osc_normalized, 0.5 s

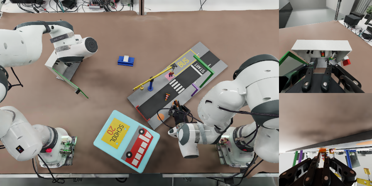R 214 -204 43, 90 4 -43, -5 100 0, 16. L 472 468 161, 25 66 -71, 93 -36 0, 35. Camera -80 21 1045, 34 1 -94, 0 -100 -1

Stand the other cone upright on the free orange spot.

[-0.033, -0.007, 0.013, -0.007, 0.013, 0.000, 0.14, 0.000, 0.000, 0.000, 0.000, 0.000, 0.000, 0.15]
